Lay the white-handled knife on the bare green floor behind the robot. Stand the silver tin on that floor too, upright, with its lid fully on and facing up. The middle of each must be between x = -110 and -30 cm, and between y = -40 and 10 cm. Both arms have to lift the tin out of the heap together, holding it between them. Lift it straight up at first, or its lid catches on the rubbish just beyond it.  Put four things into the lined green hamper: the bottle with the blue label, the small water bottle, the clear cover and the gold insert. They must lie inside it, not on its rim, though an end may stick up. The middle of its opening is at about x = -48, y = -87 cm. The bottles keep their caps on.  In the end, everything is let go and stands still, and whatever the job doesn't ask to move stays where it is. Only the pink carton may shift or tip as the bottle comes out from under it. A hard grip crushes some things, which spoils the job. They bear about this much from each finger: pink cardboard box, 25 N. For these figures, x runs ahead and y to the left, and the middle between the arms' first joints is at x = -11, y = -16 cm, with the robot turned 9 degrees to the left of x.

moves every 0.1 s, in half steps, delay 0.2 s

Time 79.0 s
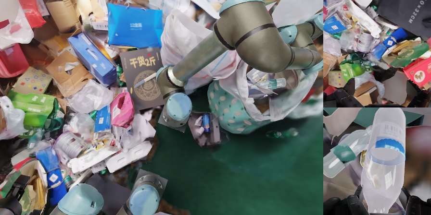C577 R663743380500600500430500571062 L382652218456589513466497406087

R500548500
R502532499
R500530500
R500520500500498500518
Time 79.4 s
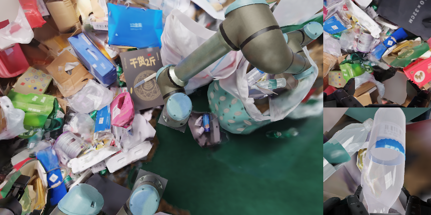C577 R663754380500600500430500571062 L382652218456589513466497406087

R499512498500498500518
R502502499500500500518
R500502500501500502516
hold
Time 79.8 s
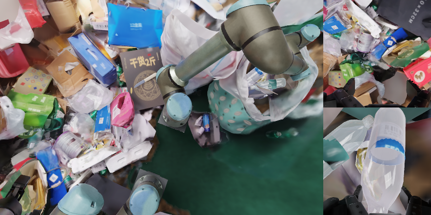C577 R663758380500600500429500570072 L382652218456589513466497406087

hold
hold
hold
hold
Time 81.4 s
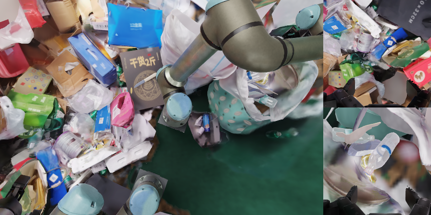C577 R658706377499600500423499564081 L382652218456589513466497406087

R391382506502458499500
R378396512502454499500
R359422518503448501500
R352438522503446501500
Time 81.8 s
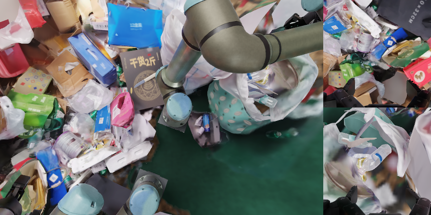C577 R642683377499600501411499547081 L382652218456589513466497406087

R344456525504444500500
R343464528504444498500
R341474528504444498494
R341480528502444499494
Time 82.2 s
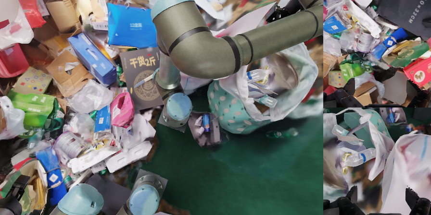C577 R616672381498600502401498515081 L382652218456589513466497406087

R341488527502444499491
R341490527502442499500
R338494526504442498495
R338494526504442500500
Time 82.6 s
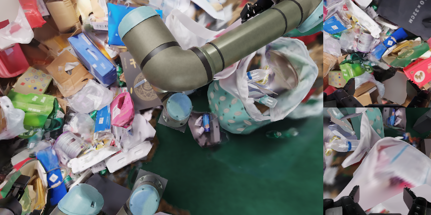C577 R588669386498600503402499480073 L382652218456589513466497406087

R338500521504444500495
R340502520504444498500
R338506517504446498495
R338508517504446498500
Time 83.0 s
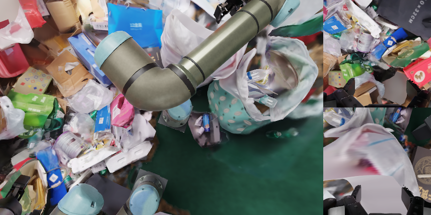C577 R559668390497600505415500447068 L382652218456589513466497406087

R338512512504446498495
R339514510503446497500
R339518503503448497494
R340522501504450498500
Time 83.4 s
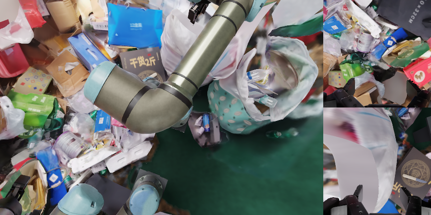C577 R530670393497600506438502422063 L382652218456589513466497406087

R343532493504450498495
R346538489504450498500
R350552479503450497495
R355562472503450497500
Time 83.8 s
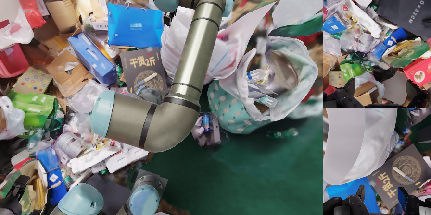C577 R502675393496600506466505406058 L382652218456589513466497406087

R373586459503448497494
R390602451504446498500
R426626444504444498500
R451636441504446498500
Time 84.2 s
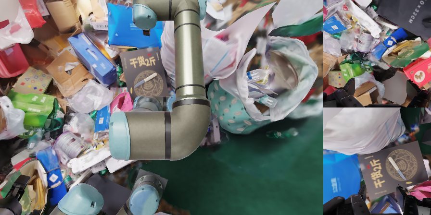C577 R477687388496600507497507400053 L382652218456589513466497406087

R482646442503450497500
R495648445503456497500
R511650451503462497500
R514654454504466498500
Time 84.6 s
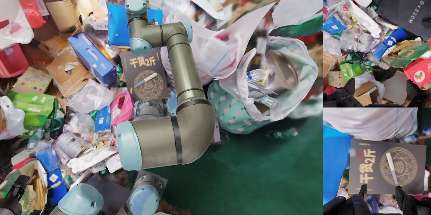C577 R469712378495600508529509405051 L382652218456589513466497406087

R520654462502474499500
R520654467502480499500
R520634477499488498500
R516618482500492500500
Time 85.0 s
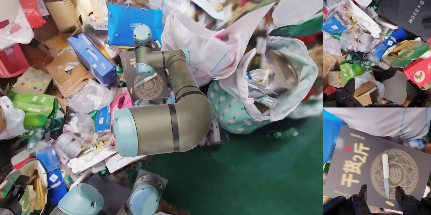C577 R472739370495599509548510413051 L382652218456589513466497406087

R511584491
R507566490
R503530497
R500516496
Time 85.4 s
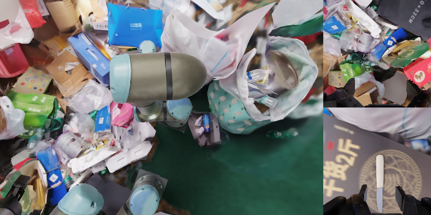C577 R474759367495600508552510415051 L382652218456589513466497406087

hold
hold
hold
hold
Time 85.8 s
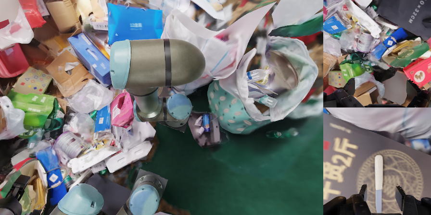C577 R475762367495600508552510415051 L382652218456589513466497406087

R498520501
R497540503500498500500
R495566504
R494574507
R496578506499498498500
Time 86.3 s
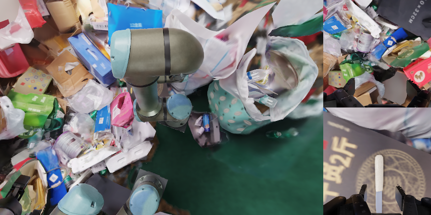C577 R474766367495599508552510415051 L382652218456589513466497406087

R496576506
R498560505
R497546503
R499530503
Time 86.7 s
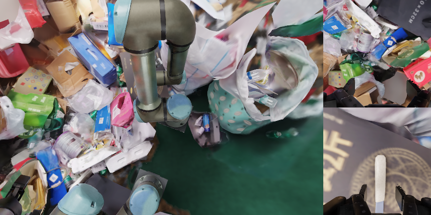C577 R473780368495600508553509416051 L382652218456589513466497406087

R499526503
R499518503502500499460
R499512503502500499460
R500504500500500500460
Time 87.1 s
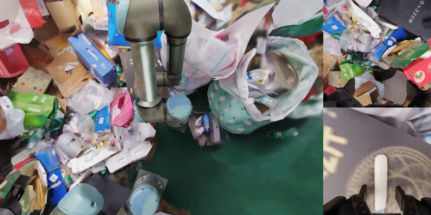C577 R473786369495600508553509416051 L382652218456589513466497406087

R502502499500500500466
R500500500500500500481
R501500502500500500481
R500500500500500500481
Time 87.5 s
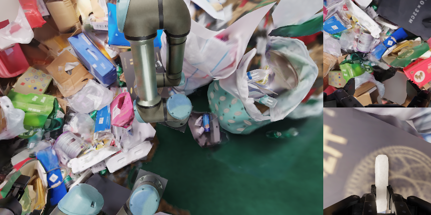C577 R473787369495600509553510416020 L382652218456589513466497406087

hold
hold
hold
hold
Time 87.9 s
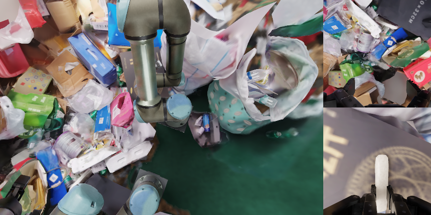C577 R473786369495599509553510416020 L382652218456589513466497406087

hold
R499484498
R497468497
R489440496499500498490
R482426495
R468408493498500496490
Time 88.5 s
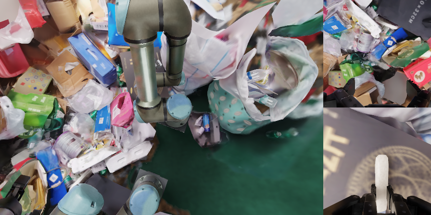C577 R473783368495600508553510416020 L382652218456589513466497406087

R459402492498500495490
R450406492497500493490
R450416492497500493490
R460440494
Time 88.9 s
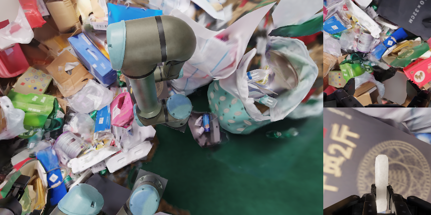C577 R467768366498600506553506416020 L382652218456589513466497406087

R468456497500500496490
R484480499
R492490502
hold
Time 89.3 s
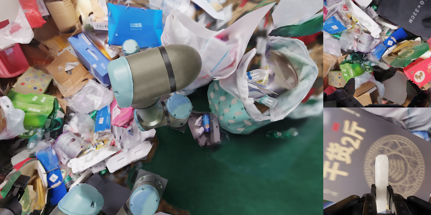C577 R460757365501600505553503416020 L382652218456589513466497406087

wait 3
R482486490497498499490
R464474479494494496490
R437450449491488491490
R428438429492482488490
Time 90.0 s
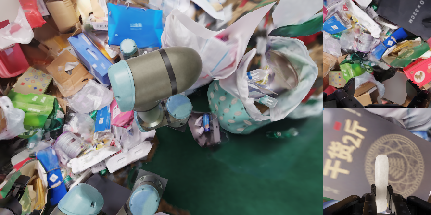C577 R458756364502600504554502416020 L382652218456589513466497406087

R429426398494476487490
R442426382495472489490
R465430364498470490490
R481436357503470492490
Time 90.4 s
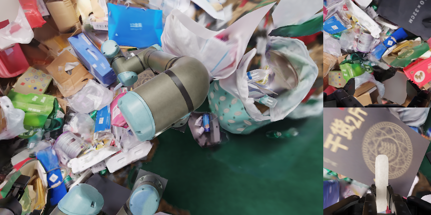C577 R446745350509600500563494423020 L382652218456589513466497406087

R505448353506470493490
R519454349506468495490
R537466349507466497490
R544472350510466498490
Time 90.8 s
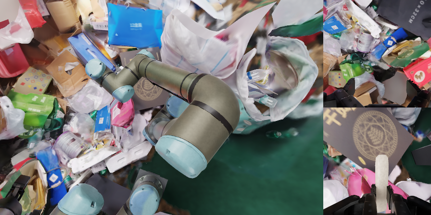C577 R444734325514599503576491436020 L382652218456589513466497406087

R559486354511466499490
R567492357510466502490
R584506365509464505490
R590512371509464505490
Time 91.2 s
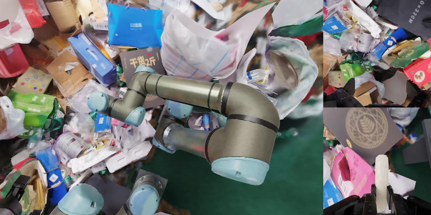C577 R452729298513598512588494453020 L382652218456589513466497406087

R602524381507464506490
R606530386506464504490
R616538397504466505490
R618540402504468505490
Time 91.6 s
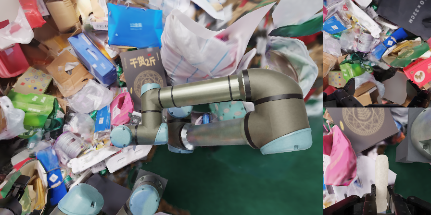C577 R468732275506598519597499474020 L382652218456589513466497406087

R624542410502470504490
R627542411501470502490
R631544416500472500490
R632544418499474498490
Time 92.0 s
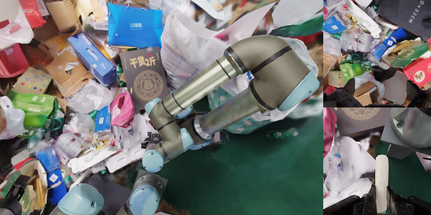C577 R490739257500598522600502494020 L382652218456589513466497406087

R631550421497476497490
R628554420493478494490
R624568424492480493490
R620576425491484491490
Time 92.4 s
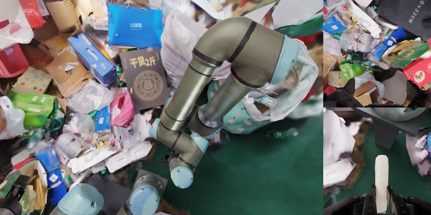C577 R513747243497598520599501510020 L382652218456589513466497406087

R613592429491486491490
R604600430489490490490
R592618436490492487490
R581626441490494487490
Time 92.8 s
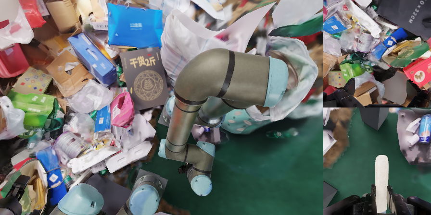C577 R534761229501599514598496520020 L382652218456589513466497406087

R567638450492496486490
R557644456491498489490
R542652467493500490490
R537654474494500492490
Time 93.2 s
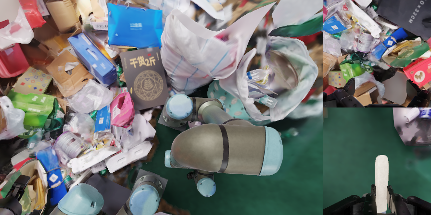C577 R548784218508599508597490524020 L382652218456589513466497406087

R524642485498500495490
R517628490498500496490
R507592497
R505566498
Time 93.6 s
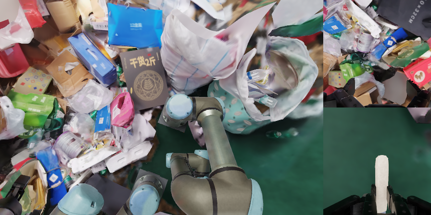C577 R554810214513599504596487525020 L382652218456589513466497406087

R503540501
R502534499
R501526502
R502524499
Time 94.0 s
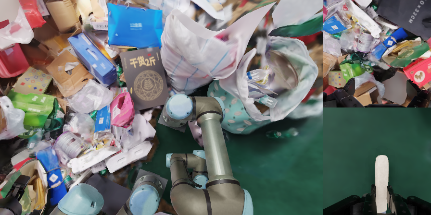C577 R555822213513599504596486525020 L382652218456589513466497406087

R501516502499500498521
R501512502499500498521
R501504502499498498521
R501502502500498500514
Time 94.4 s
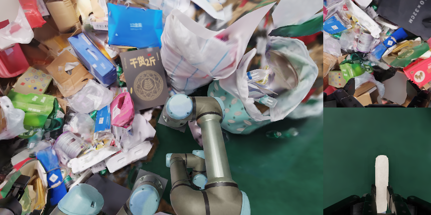C577 R555826213513599504596486525023 L382652218456589513466497406087

hold
hold
hold
R500476500
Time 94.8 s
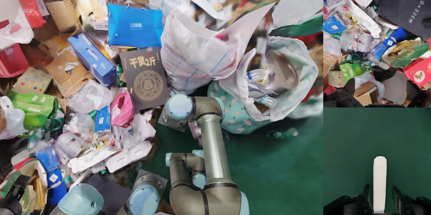C577 R555826213514599504596486525041 L382652218456589513466497406087

R500452500
R494406507501502502500
R490380511503502503500
R479354521506502504500
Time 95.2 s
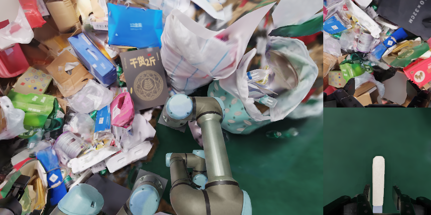C577 R555820213514599504596486525041 L382652218456589513466497406087

R470350525507502506500
R454352539510506508500
R446356545511508510500
R429366557514510511500 L485520500497508497500
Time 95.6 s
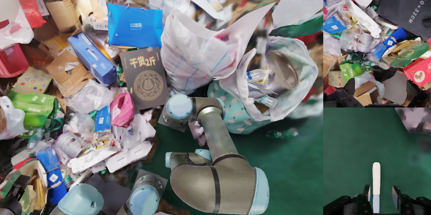C577 R551795217511599507596488523041 L382652218456589513466497406087

R422374560514510511500 L470538503492518497500
R405386567513512514500 L451564503489530494500
R398394566511514515500 L445574505486536493500
R388406567508516514500 L441582505485538491500
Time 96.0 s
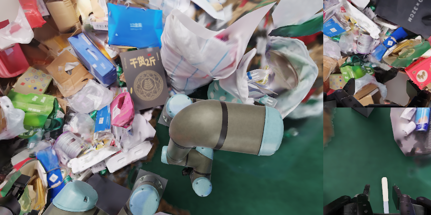C577 R538772227505599516598493516041 L379656218458590514459495409087

R382412565506518513500 L443582506485540491500
R372424563501520511494 L443582506488540492490
R367432561499520512494 L445582505488540492490
R360446555497522508489 L446582507488540492483
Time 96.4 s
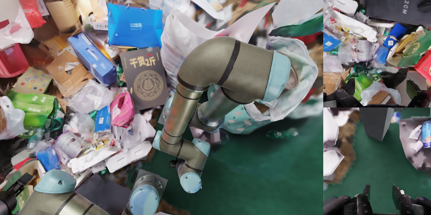C577 R518754239498598520600500506041 L368670219466593515438490422087

R357454552496524506495 L449580508488540492493
R351466550493526503491 L450578510490540493486
R348474547491524504500 L451578509492540493493
R345484542490524502492 L452578511492540493485
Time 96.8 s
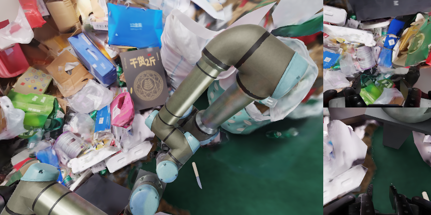C577 R493744249496598518600505492030 L359685220475596515420488441070

R344490538491524500500 L452578511492542493493
R345500536490524498492 L455580512495542494486
R344506534489522496500 L457580511495542494493
R345516531488522497492 L457582513497542493485
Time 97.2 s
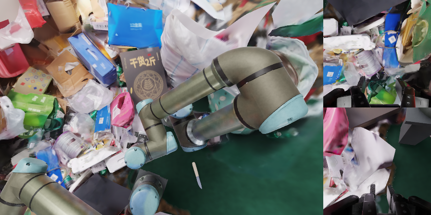C577 R465741256498599513597505476022 L351699222483597516407490464055

R342520530488520497500 L458582515497542493493
R344528529488520499492 L460584514499542494486
R344530529489518501495 L463584515498540495493
R348538528489516501492 L463586515499542494485
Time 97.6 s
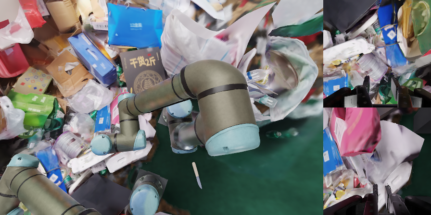C577 R437744262501600506593502463014 L343714225492598517401494489041

R348540528488514503495 L464586517499542494492
R348546528488514503492 L466590518501542493485
R348548528487514506495 L469592519502542495492
R351556526487514506495 L472596520504540494484
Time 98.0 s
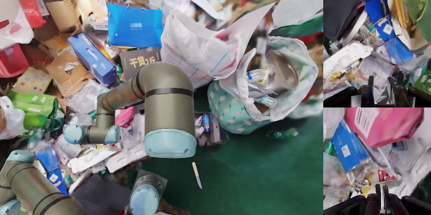C577 R409750267500600499589500454006 L337729228500598518401497516026

R353562525487512506500 L472598521504540494492
R359574523487510506500 L477602522504538494484
R361580519489510505500 L480602523505538496491
R374598513489508505500 L487604524505534496491
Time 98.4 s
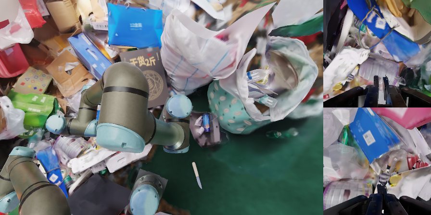C577 R382760272496600491585499447001 L332746231509598518408501540009

R383608509492508506500 L489604525505530496500
R417614501494504505500 L497602523505522496500
R439606497495504502500 L499598522505518498500
R471584494 L504580518502510499500
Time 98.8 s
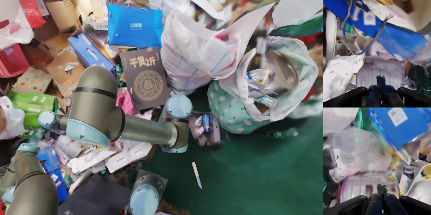C577 R360777274491599486582499443001 L329765235515597519418502558000

R483566492 L505564515500506500500
R496534495 L506532508
R498518496 L503516503
hold
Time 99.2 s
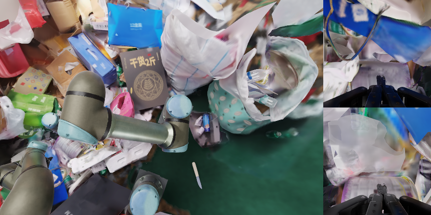C577 R354791273491598484581498442001 L330778238517597519422501563000

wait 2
R500520500 L503520501
R499538498 L504538505
R499558498 L507558506
R499562498 L508562507
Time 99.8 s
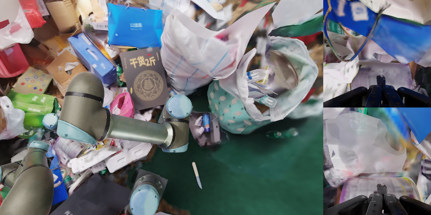C577 R353794273491598484581498442001 L330781238517597519422501563000

R502566499 L510566507501500497500
R502566499 L508566507
R502560499 L508560507
R500554500 L505556506
